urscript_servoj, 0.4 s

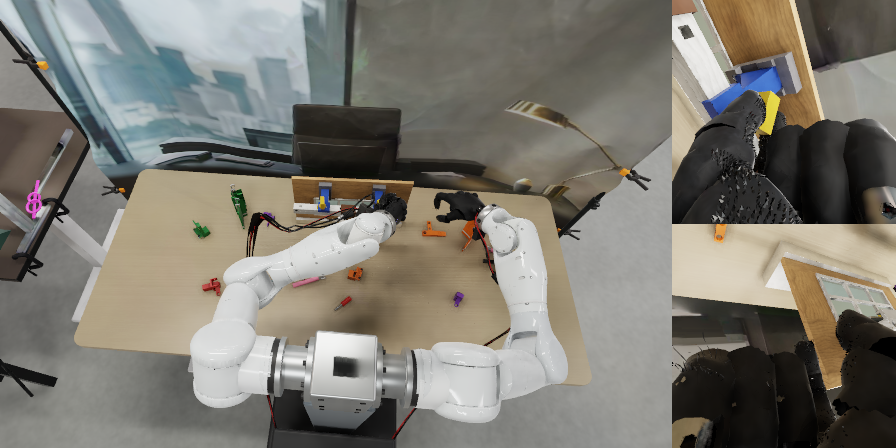R joints -69 -40 77 -84 -20 -22 33, 531 -270 231, -6 69 -72, -100 -2 6, 28, tips -24 -132 204, -18 -165 198, -21 -125 110, -6 -125 109, 8 -117 98. L joints 40 -82 -25 -93 107 -38 -45, 525 -95 251, 58 37 -72, 57 -82 4, 8, tips -5 135 201, 1 148 191, -19 123 108, -9 124 93, 8 116 92. Camera -135 20 1262, 50 2 -86, 7 -100 2
servoj([-1.2019, -0.7037, 1.3469, -1.4724, -0.3523, -0.3878, 0.5678]) # right
rq_move(181) # right
set_thumb([-0.024, -0.132, 0.204]) # right
set_index([-0.018, -0.165, 0.198]) # right
set_middle([-0.021, -0.125, 0.110]) # right
set_ring([-0.006, -0.125, 0.109]) # right
set_little([0.008, -0.117, 0.098]) # right
servoj([0.6992, -1.4361, -0.4369, -1.6208, 1.8692, -0.6649, -0.7883]) # left
rq_move(232) # left
set_thumb([-0.005, 0.135, 0.201]) # left
set_index([0.001, 0.148, 0.191]) # left
set_middle([-0.019, 0.123, 0.108]) # left
set_ring([-0.009, 0.124, 0.093]) # left
set_little([0.008, 0.116, 0.092]) # left

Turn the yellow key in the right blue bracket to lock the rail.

rq_move(173) # right
set_thumb([-0.023, -0.133, 0.204]) # right
set_index([-0.018, -0.164, 0.197]) # right
servoj([0.6284, -1.2891, -0.3963, -1.6638, 1.8978, -0.6918, -0.4616]) # left
rq_move(255) # left
